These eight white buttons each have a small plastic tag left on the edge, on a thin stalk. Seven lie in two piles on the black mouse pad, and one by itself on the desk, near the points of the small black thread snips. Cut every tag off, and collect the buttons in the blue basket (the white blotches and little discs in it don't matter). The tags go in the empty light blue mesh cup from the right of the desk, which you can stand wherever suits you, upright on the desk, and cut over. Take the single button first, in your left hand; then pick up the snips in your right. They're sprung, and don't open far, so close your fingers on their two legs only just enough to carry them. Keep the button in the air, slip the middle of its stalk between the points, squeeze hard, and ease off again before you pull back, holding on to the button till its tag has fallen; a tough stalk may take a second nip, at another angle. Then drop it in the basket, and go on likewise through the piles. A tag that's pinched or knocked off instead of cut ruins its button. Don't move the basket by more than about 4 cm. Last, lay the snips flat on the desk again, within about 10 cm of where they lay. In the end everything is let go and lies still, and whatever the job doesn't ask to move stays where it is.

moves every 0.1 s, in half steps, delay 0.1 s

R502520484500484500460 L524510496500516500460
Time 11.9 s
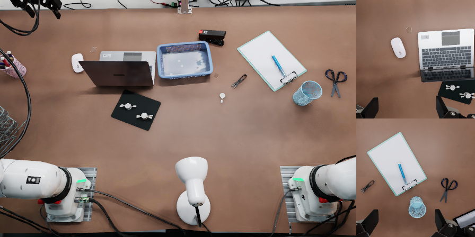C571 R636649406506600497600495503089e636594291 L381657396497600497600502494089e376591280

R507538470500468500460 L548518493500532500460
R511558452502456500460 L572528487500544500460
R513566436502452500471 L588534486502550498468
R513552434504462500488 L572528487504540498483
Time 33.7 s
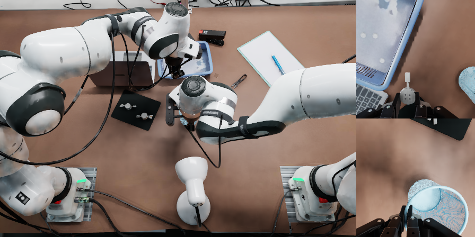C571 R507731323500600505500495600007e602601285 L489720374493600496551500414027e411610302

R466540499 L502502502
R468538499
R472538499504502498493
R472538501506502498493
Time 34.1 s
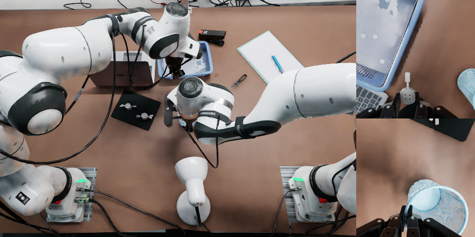C571 R506733322500600504500496600007e600603286 L489721375493600496551500414027e411610302

R474538502506502498493
R472536501506504500493
R472534501506504500493
R472530501506504500493
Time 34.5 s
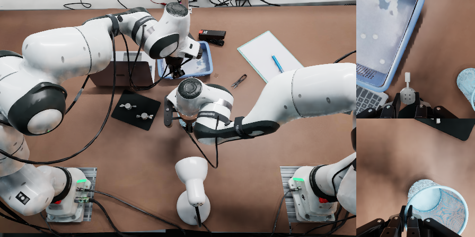C571 R506734322501600504500496600007e599603287 L489721375493600496551500414027e411610302

R474530502506504500493
R472528501506504500493
R472528501506504500493
R476526500
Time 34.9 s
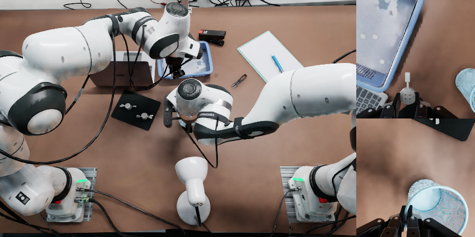C571 R505735323501600505500495600007e599604287 L489721375493600496551500414027e411610302

R482522500
R490512502
R498502504
R502494504
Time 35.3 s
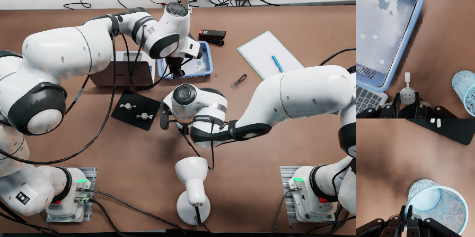C571 R502739322501600506501494600007e595606288 L489721375493600496551500414027e411610302

R506494502
R508494500
R506494496
R506494496
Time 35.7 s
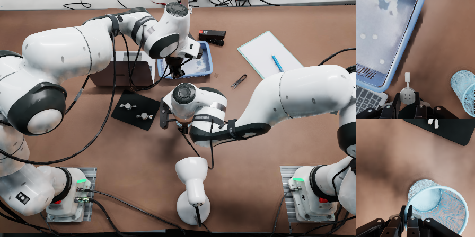C571 R502739323501600507502493600007e595606288 L489721375493600496551500414027e411610302

R506494496
R506494496
R506494496
R506496496
R508496496
R508498496
R508500496
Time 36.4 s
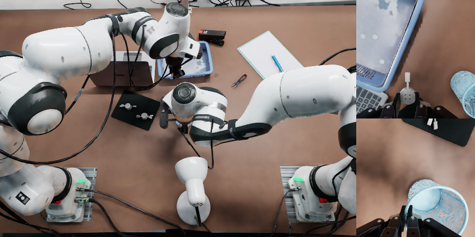C571 R502738323500600507502493600007e595606288 L489721375493600496551500414027e411610302

R508500496
R506500498
R502500500
hold
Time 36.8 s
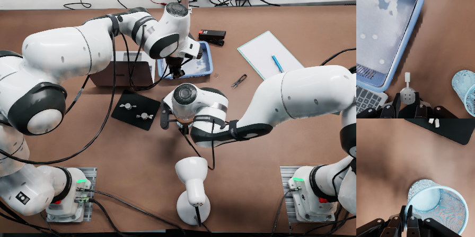C571 R503738322501600507502493600007e596606288 L489721375493600496551500414027e411610302

hold
hold
R500498500498500500537
R498496500498500500537
R498494500498500500536
